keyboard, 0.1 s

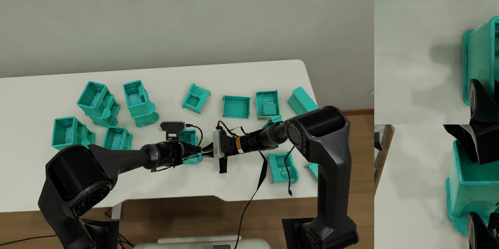R 33 793 240, -85 52 -3, -2 2 100, 12. L -65 781 252, 0 94 35, 100 0 0, 10. Camera 852, -4 91 40, 100 4 0

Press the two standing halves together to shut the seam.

R> a3 x1 L> z7
